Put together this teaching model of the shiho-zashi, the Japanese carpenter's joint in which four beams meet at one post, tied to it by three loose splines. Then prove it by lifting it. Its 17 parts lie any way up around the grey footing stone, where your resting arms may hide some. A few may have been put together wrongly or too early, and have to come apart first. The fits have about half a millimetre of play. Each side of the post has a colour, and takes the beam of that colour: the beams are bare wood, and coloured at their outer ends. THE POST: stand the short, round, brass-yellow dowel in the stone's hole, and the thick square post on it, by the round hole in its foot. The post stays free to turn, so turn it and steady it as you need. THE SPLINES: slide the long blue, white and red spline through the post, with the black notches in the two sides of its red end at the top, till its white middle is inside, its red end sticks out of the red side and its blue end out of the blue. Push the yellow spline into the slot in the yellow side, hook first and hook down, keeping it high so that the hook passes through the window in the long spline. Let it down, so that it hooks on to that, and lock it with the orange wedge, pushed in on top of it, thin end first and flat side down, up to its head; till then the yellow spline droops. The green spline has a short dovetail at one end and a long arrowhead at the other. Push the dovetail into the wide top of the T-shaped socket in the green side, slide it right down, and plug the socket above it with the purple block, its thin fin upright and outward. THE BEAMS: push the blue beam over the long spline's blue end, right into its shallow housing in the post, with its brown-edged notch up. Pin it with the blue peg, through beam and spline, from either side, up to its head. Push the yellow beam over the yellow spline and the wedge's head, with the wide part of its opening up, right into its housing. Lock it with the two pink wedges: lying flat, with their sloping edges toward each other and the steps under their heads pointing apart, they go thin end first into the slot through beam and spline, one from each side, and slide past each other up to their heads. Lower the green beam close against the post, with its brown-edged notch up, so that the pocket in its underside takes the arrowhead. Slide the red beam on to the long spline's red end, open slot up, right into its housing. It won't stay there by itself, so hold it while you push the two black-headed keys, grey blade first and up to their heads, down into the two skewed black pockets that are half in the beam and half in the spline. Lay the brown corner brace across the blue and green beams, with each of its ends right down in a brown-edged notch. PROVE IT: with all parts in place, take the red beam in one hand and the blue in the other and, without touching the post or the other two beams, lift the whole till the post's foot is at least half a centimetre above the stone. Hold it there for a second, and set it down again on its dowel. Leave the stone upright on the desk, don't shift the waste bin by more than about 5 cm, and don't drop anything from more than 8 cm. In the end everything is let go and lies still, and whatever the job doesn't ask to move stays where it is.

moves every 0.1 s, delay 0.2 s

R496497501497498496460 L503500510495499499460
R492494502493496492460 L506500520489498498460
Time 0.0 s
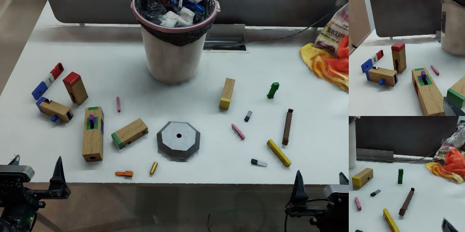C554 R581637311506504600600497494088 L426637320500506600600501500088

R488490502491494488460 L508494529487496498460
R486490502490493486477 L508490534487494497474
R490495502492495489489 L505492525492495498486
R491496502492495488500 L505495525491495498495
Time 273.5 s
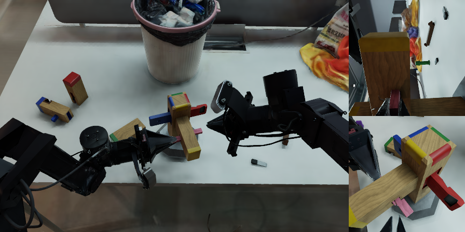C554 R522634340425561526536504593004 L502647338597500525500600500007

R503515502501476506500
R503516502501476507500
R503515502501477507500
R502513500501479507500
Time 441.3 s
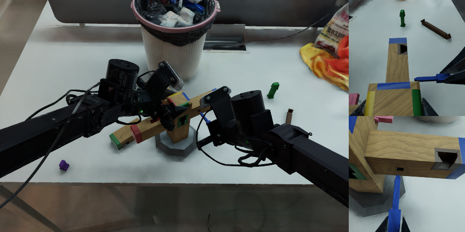C554 R525646348465571561587500549010 L506632357576547544550500413048

R497499504
R497500504 L499501501
R497500504 L498501501
R497500504 L498500501
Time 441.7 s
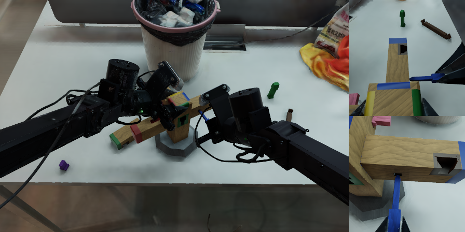C554 R525646350465571561587501549010 L506632358576547544550500413048

R498500502
R499500501
hold
hold
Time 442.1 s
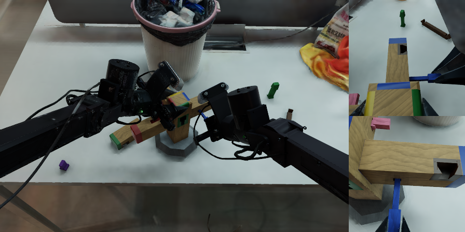C554 R524646351464571561587502549010 L506632358576547544550500413048

R497500503
R496500506
R495500508
R495499508
R494499508
R495499508
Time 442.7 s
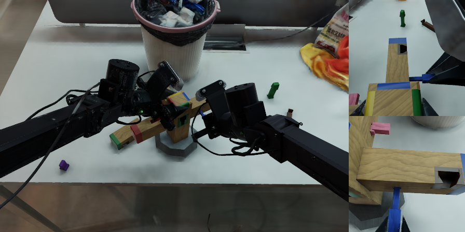C554 R523646353464571561587502549010 L506632358576547544550500413048

R496499506
R497499505
R496499505
R496499506
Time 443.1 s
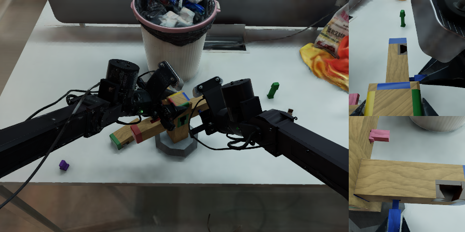C554 R521646356464571560587502549010 L506632358576547544550500413048

R496499505
R498499503
R499499501
hold
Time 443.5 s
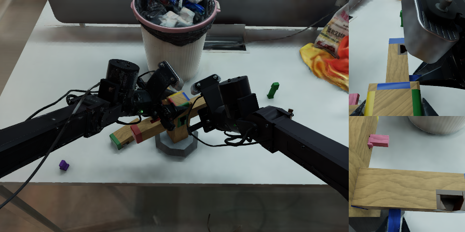C554 R520646358464571560587502549010 L506632358576547544550500413048

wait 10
R500499500
R500500499500501500490
R500500499500501500528
R501500499500500500528
R501500499500500500521
R503502498
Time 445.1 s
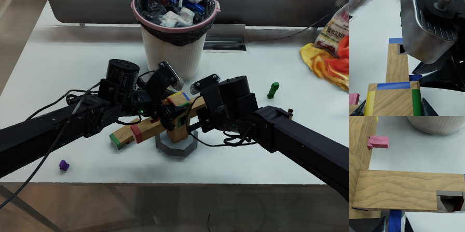C554 R520646358464571561587502549025 L506632357576548544550500414048

R503502498
R503502498
R502502498
R501501498
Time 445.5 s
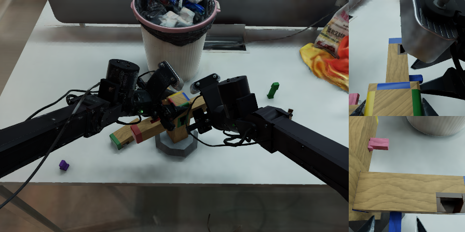C554 R520646358464570561587502549036 L506632357576548544550500414048

hold
R506489495
R511477491
R522478500500501500500
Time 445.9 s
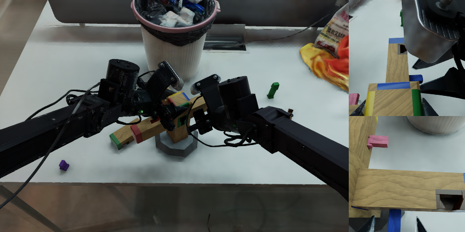C554 R520646357464571561587502549036 L506632357576548544550500414048

R529487512
R533495518499502498500
R531495519
R529496520500501499500
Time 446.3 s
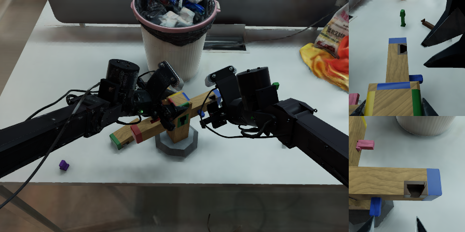C554 R529639358466571562589503546036 L506632357576548544550500414048

R530497520
R531499521500501499500
R530500521
R530502521500501499500
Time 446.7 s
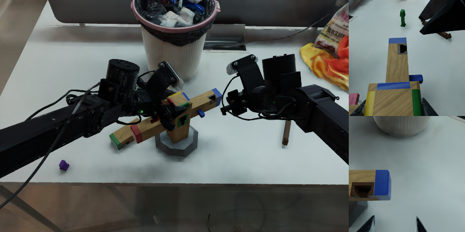C554 R542636366468571563590502544036 L506632357576548544550500414048

R529505521
R529508521500501500500
R528509521
R528511522500500500500
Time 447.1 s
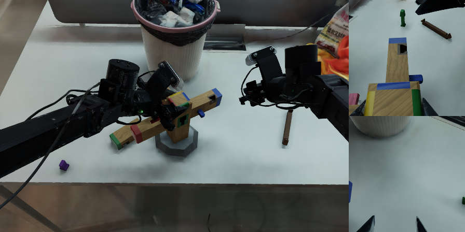C554 R555637373470571564591501541036 L506632357576548544550500414048

R527514522501500500500
R526517521501500499500
R526517522501500499500
R526516523502500500500
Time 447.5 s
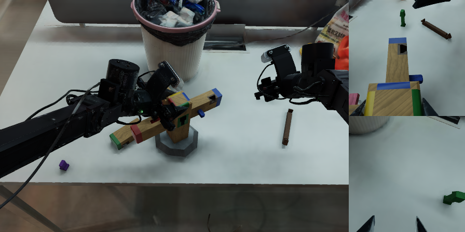C554 R567642380472572564592501539036 L506632357576548544550500414048

R525517522502501500500
R524517521
R521515519
R516512516501500500500
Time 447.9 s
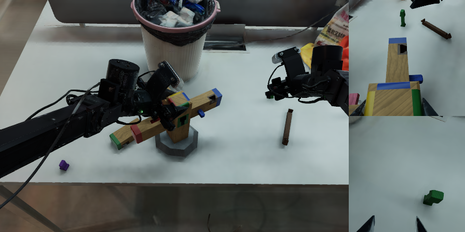C554 R577649387474571565593501537036 L506632357576548544550500413048

R513510513
R508506509
R506505507
R506505507
